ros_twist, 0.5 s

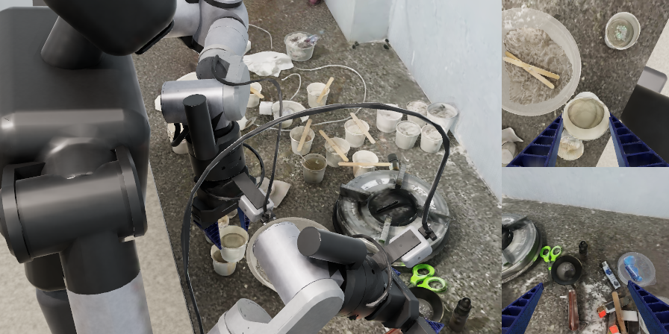R 437 -294 180, 79 13 -60, 18 -98 1, 103. L 212 -49 120, 9 -22 -97, -92 -39 0, 56. Camera 43 -738 979, 20 69 -70, 96 -28 0

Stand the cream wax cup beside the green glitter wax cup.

right_twist: {linear: {x: 0.000, y: 0.000, z: 0.000}, angular: {x: 0.00, y: 0.00, z: 0.00}}
right_gripper: {position: 0.103}
left_twist: {linear: {x: -0.050, y: -0.092, z: -0.054}, angular: {x: -0.01, y: 0.00, z: -0.03}}
left_gripper: {position: 0.042}
